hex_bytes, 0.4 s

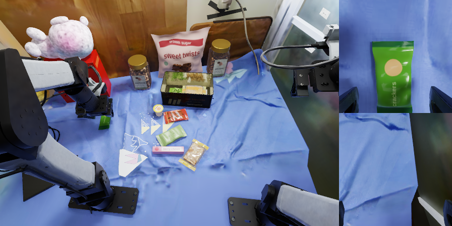R 338 304 280, 16 91 37, 98 -11 -16, 97. L -286 500 382, 0 98 20, 100 -1 6, 70. Camera 542, -4 79 61, 100 5 0

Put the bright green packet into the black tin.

7FB7FC8008077FA8000007F37EC9298077F97FA4CB
